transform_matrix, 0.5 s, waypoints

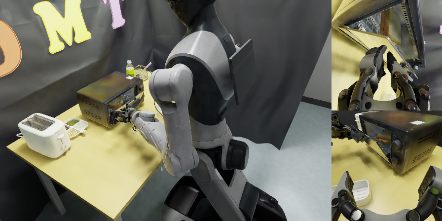R 367 -275 171, 62 78 0, 78 -62 0, 120. L 421 71 138, 92 -29 -25, 10 -44 89, 0. Camera -331 814 872, 43 -69 -58, -85 -52 0
right matrix: 0.000 0.781 0.625 0.367 -0.003 -0.625 0.781 -0.275 1.000 -0.002 0.002 0.171; gripper: 0.120
left matrix: 0.374 0.103 0.921 0.421 0.847 -0.442 -0.294 0.071 0.377 0.891 -0.253 0.138; gripper: 0.000

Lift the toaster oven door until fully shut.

right matrix: 0.000 0.781 0.625 0.367 -0.003 -0.625 0.781 -0.275 1.000 -0.002 0.002 0.170
left matrix: 0.352 0.070 0.933 0.462 0.856 -0.428 -0.290 0.073 0.379 0.901 -0.211 0.156
